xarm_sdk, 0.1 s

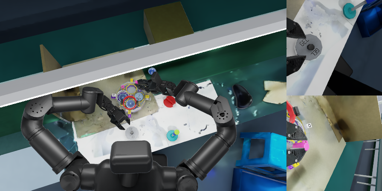R 533 7 222, 27 83 -48, 93 -35 -8, 17. L 270 67 152, -37 -44 -82, -76 65 0, 39. Camera 76 -48 1329, 32 1 -95, 6 -100 1
right.set_servo_cartesian([533.1, 6.7, 222.5, -170.9, -60.8, 61.4])
right.set_gripper_position(133)
left.set_servo_cartesian([269.9, 66.9, 152.4, -179.8, -34.8, -130.8])
left.set_gripper_position(308)

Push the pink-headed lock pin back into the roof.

right.set_servo_cartesian([540.8, 71.0, 228.7, -173.3, -69.0, 67.0])
right.set_gripper_position(0)
left.set_gripper_position(316)
